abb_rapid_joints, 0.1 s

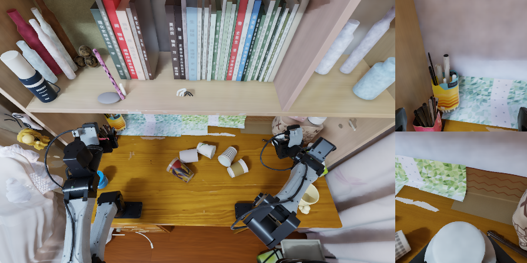R joints -46 56 43 -36 -54 -40, 264 -384 225, 85 29 -44, 31 -95 -3, 35. L joints 9 24 37 -25 0 0, 241 344 299, 97 14 -21, 14 -99 0, 86. Camera -150 -37 911, 54 0 -84, 1 -100 1
T_ROB_R: MoveAbsJ [-45.5,55.8,43.2,-36.1,-54.3,-40.4], vmax, fine, tool0;
T_ROB_R: g_MoveTo 34.9;
T_ROB_L: MoveAbsJ [8.5,24.4,37.1,-24.9,0.5,0.2], vmax, fine, tool0;
T_ROB_L: g_MoveTo 86.2;

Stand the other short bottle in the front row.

T_ROB_R: MoveAbsJ [-62.3,49.9,55.0,-58.9,-60.5,-46.1], vmax, fine, tool0;
T_ROB_R: g_MoveTo 0.0;
T_ROB_L: g_MoveTo 87.0;
